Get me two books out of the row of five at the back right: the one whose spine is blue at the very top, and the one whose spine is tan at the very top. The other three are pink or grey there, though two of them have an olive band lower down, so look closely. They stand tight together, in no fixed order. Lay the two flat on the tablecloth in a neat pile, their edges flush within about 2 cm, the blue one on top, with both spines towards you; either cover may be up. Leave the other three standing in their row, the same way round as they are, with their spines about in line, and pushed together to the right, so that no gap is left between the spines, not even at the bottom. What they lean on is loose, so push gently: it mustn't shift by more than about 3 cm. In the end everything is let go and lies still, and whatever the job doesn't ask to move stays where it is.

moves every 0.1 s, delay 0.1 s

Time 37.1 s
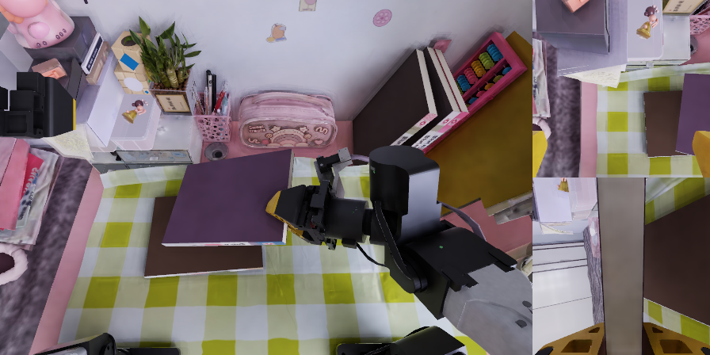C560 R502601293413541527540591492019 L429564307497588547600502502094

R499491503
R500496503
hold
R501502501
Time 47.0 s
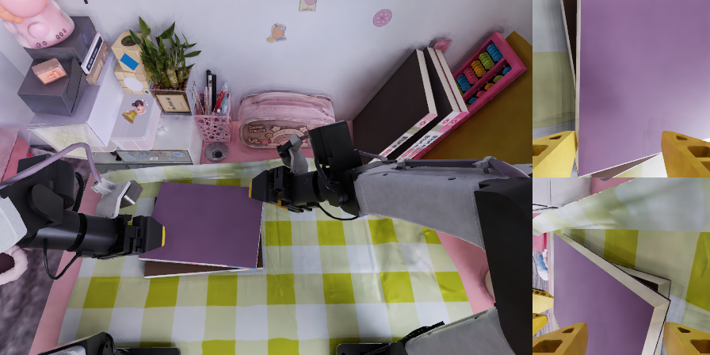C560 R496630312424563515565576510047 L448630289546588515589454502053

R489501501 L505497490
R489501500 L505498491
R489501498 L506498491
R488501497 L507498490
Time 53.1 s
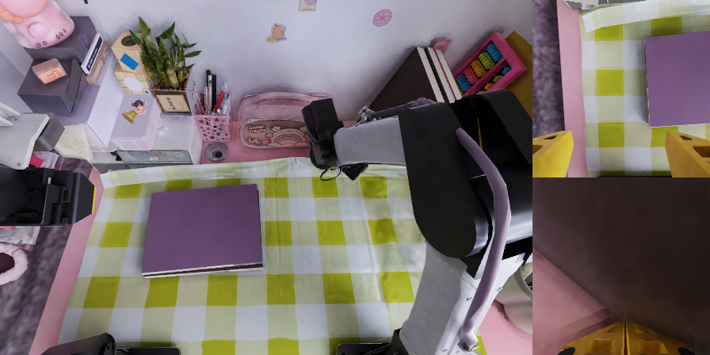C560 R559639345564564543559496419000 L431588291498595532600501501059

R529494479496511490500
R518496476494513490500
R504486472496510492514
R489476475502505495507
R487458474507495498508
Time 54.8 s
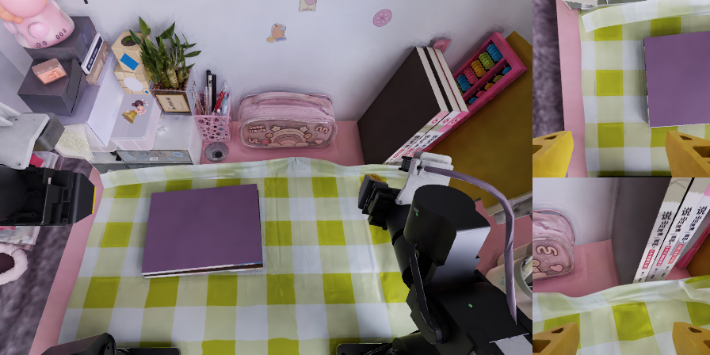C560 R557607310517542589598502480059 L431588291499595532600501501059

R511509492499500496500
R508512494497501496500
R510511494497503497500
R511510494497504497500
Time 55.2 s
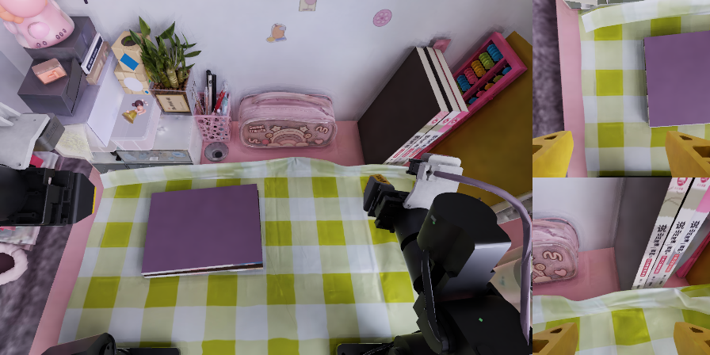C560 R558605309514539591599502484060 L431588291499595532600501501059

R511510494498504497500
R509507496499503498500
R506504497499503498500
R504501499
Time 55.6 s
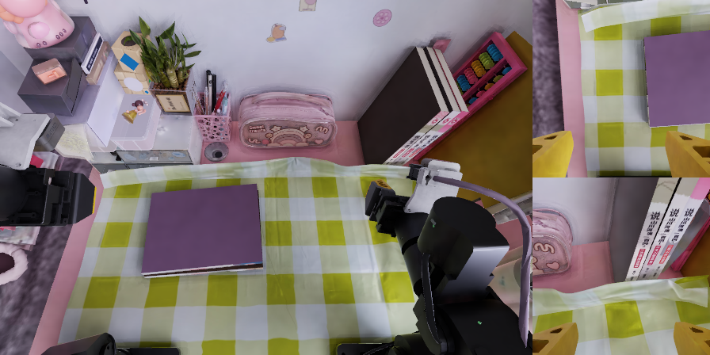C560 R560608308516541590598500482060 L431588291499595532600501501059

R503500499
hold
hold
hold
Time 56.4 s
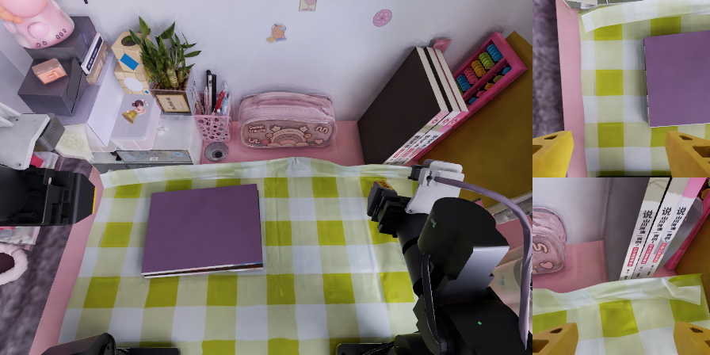C560 R561608308519541589598498480060 L431588291499595532600501501059

hold
hold
hold
hold
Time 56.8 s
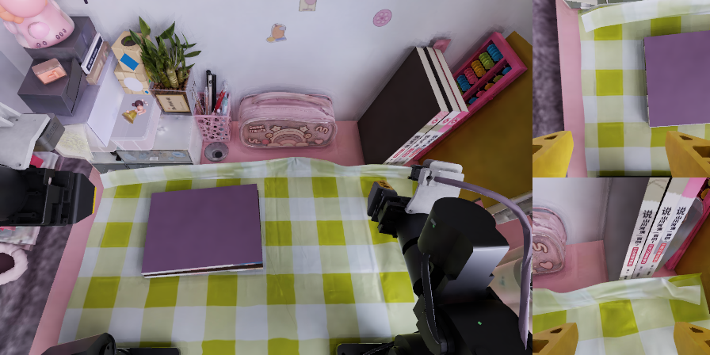C560 R561608308519541589598498480060 L431588291499595532600501501059

hold
hold
hold
hold
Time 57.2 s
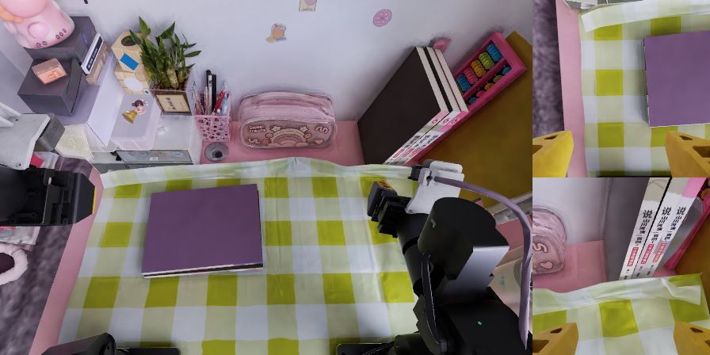C560 R561608308519541589598498480060 L431588291499595532600501501059

hold
hold
hold
hold
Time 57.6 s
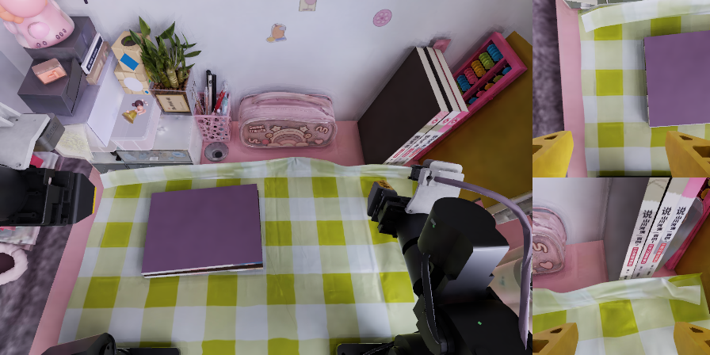C560 R561608308519541589598498480060 L431588291499595532600501501059

done
